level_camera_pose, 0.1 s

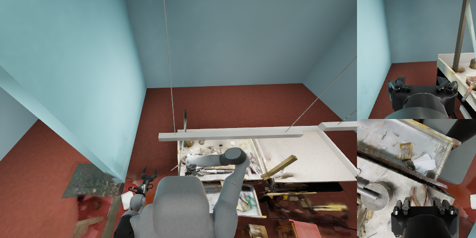R 69 1286 432, 1 100 0, -91 0 -42, 51. L -263 1135 456, 14 26 96, 99 -1 -14, 89. Camera 1300, -2 75 66, 100 3 0
R517821358501600500409500458051 L434784364514526596599499486089

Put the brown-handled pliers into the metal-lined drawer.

R517816358501600500409500458010
